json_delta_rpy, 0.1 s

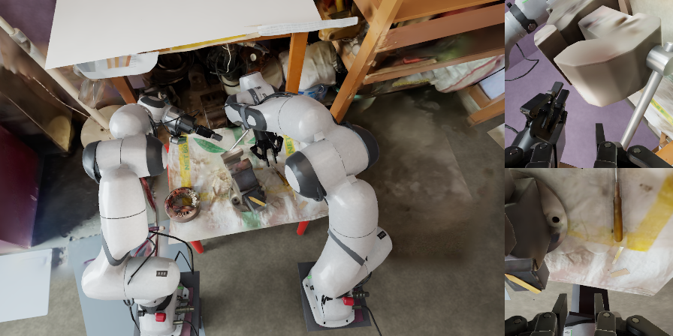R 437 -133 179, -50 -20 -84, 35 -94 1, 29. L 571 72 179, -42 -88 -22, 62 -11 -77, 32. Camera -181 -21 1212, 50 -3 -87, -8 -100 -1

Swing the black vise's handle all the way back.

{"right": {"position": {"x": 14.5, "y": -12.9, "z": -15.9}, "rotation": {"roll": 0.2, "pitch": -0.6, "yaw": 0.8}, "grip": 0.34}, "left": {"position": {"x": 4.8, "y": -15.1, "z": -1.5}, "rotation": {"roll": 0.1, "pitch": -1.8, "yaw": -1.0}, "grip": 0.37}}
